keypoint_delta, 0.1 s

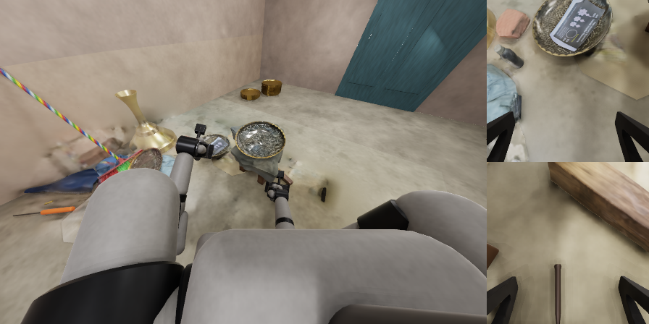R 205 724 483, 15 71 69, 98 0 -22, 89. L -216 449 519, -13 68 72, 97 23 -5, 89. Base. Camera 740, 0 72 69, 100 0 0

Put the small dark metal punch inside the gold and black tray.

R501499501496501501505500499 L500500500 B500500500
